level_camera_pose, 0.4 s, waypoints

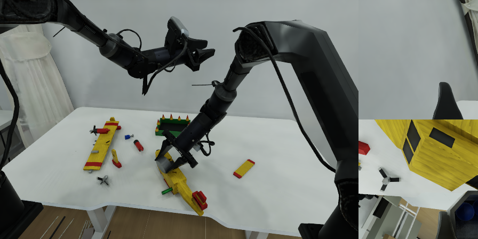R -46 426 426, -66 71 -25, 65 39 -65, 46. L 84 112 593, 92 -11 38, 39 37 -84, 40. Camera 511, 0 52 85, 100 0 0
R489606357434571475565539435046 L521528398592489538539537416040

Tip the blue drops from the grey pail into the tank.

R488605357422558475554539425000 L521528398592489538539537416041
